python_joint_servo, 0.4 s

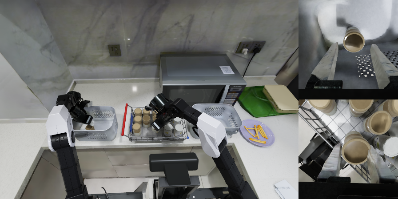R joints 44 135 -131 63 1 0, 350 17 172, 30 29 -91, 70 -71 0, 46. L joints 15 132 -111 61 -9 30, 403 424 123, 20 -6 -98, -28 -96 0, 57. Camera -94 66 835, 69 -1 -73, -3 -100 -1
right.servo_j([0.765, 2.348, -2.289, 1.093, 0.016, -0.005])
right.gripper.move(0.046)
left.servo_j([0.256, 2.309, -1.940, 1.066, -0.153, 0.523])
left.gripper.move(0.057)

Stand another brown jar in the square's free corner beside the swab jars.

right.servo_j([0.758, 2.370, -2.260, 1.069, 0.026, -0.017])
right.gripper.move(0.030)
left.servo_j([0.256, 2.310, -1.940, 1.064, -0.153, 0.523])
